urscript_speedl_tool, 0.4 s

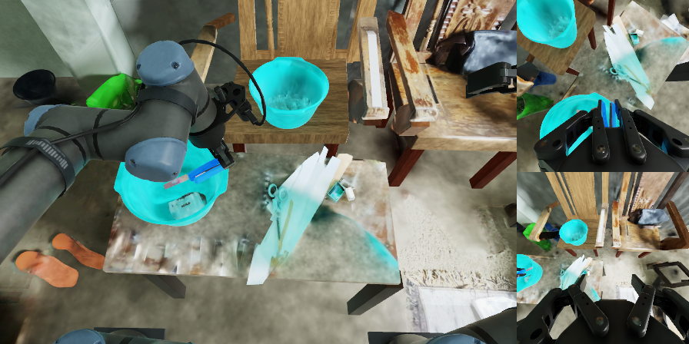R 356 404 371, -1 87 50, 100 1 -1, 87. L -94 641 410, 17 98 10, 52 -1 -86, 28. Camera 847, -3 86 50, 100 3 0

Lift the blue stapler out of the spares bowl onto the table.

speedl(in_tool([0.000, 0.000, 0.000, 0.00, 0.00, 0.00]), a=5) # right
rq_move(1) # right
speedl(in_tool([0.157, 0.098, 0.117, 0.00, -0.03, 0.00]), a=5) # left
rq_move(255) # left
